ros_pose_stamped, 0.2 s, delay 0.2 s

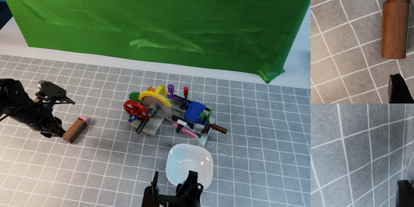R 255 -62 76, 67 -5 -74, 74 -7 67, 6. L 349 325 99, 17 -5 -98, -37 -93 -1, 22. Camera 93 -7 661, 57 9 -82, 16 -99 0
right_pose: {position: {x: 0.2554, y: -0.0617, z: 0.0760}, orientation: {x: 0.689, y: 0.628, z: 0.247, w: 0.263}}
right_gripper: {position: 0.0062}
left_pose: {position: {x: 0.3494, y: 0.3254, z: 0.0995}, orientation: {x: 0.979, y: -0.186, z: 0.087, w: 0.010}}
left_gripper: {position: 0.0217}

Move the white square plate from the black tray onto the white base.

right_pose: {position: {x: 0.2760, y: -0.0019, z: 0.0609}, orientation: {x: 0.698, y: 0.616, z: 0.241, w: 0.274}}
right_gripper: {position: 0.0000}
left_pose: {position: {x: 0.3494, y: 0.3254, z: 0.0995}, orientation: {x: 0.979, y: -0.186, z: 0.087, w: 0.009}}
left_gripper: {position: 0.0219}
